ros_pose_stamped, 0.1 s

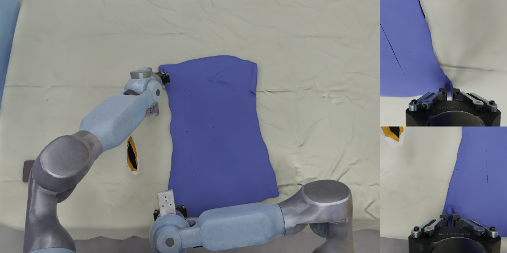R 321 46 17, 34 4 -94, 13 -99 1, 10. L 786 76 13, 62 -11 -78, 3 99 -11, 10. Camera 169 -9 1122, 35 -1 -94, -3 -100 0
right_pose: {position: {x: 0.3211, y: 0.0462, z: 0.0169}, orientation: {x: -0.983, y: -0.066, z: -0.174, w: 0.009}}
right_gripper: {position: 0.0095}
left_pose: {position: {x: 0.7864, y: 0.0758, z: 0.0128}, orientation: {x: -0.004, y: 0.943, z: -0.058, w: 0.328}}
left_gripper: {position: 0.0098}

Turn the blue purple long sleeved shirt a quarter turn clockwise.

right_pose: {position: {x: 0.3207, y: 0.0464, z: 0.0168}, orientation: {x: -0.983, y: -0.066, z: -0.174, w: 0.009}}
right_gripper: {position: 0.0000}
left_pose: {position: {x: 0.7851, y: 0.0722, z: 0.0136}, orientation: {x: -0.002, y: 0.943, z: -0.061, w: 0.326}}
left_gripper: {position: 0.0000}
